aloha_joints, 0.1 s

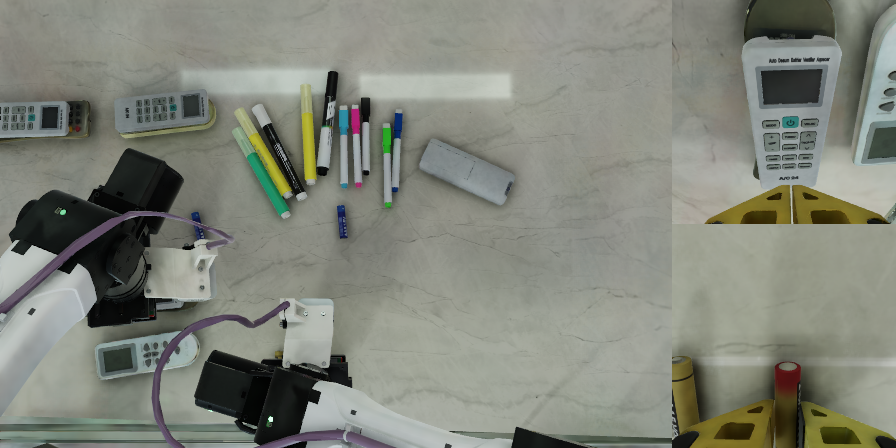R joints 74 115 76 -49 10 74, 128 39 13, 16 -2 -99, 0 -100 2, 10. L joints -22 88 62 -70 -11 62, 229 249 95, -4 21 -98, -99 -11 2, 0. Camera 151 -1 847, 20 1 -98, 0 -100 -1
[-0.377, 1.540, 1.083, -1.215, -0.190, 1.080, 0.00, 1.296, 2.014, 1.324, -0.852, 0.169, 1.289, 0.10]

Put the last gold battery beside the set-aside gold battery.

[-0.377, 1.540, 1.083, -1.215, -0.190, 1.080, 0.00, 1.296, 2.015, 1.332, -0.854, 0.168, 1.289, 0.06]
